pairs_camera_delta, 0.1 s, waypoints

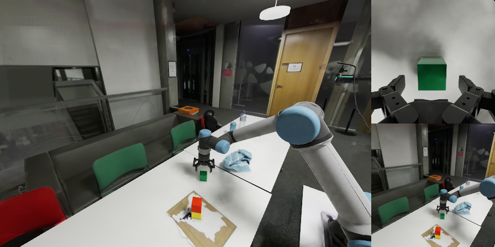R 123 328 950, 2 93 36, 99 3 -13, 85. Camera 720, -2 -93 -36

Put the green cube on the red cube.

position x=+0 y=+6 z=+2 rotation rx=+0.0 ry=+0.0 rz=-0.1 grip=-10
